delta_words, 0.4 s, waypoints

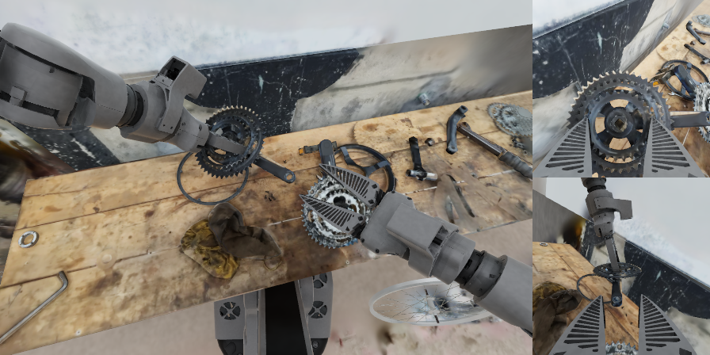R 106 407 199, -69 32 65, 54 -37 76, 59. L -87 448 334, 41 82 39, 79 -10 -61, 96. Camera 608, 2 89 46, 100 -2 0

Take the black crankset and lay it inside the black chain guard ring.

R right 33 up 18 near 28 tipnear 1 open 1 L left 15 down 16 away 3 tipnear 5 ccw 6 tipleft 2 close 40
